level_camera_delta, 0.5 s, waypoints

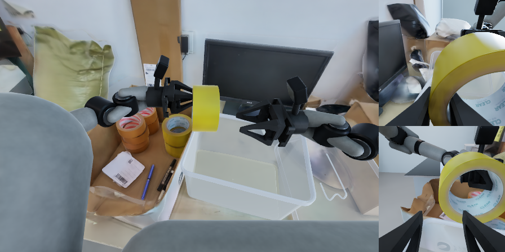R 125 305 310, -100 0 0, 0 0 100, 45. L 23 309 411, 100 1 0, 0 -1 -100, 19. Base. Camera 620, 0 72 70, 100 0 0

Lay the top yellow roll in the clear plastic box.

R454506504500501500499 L500499498500500499481 B500500500
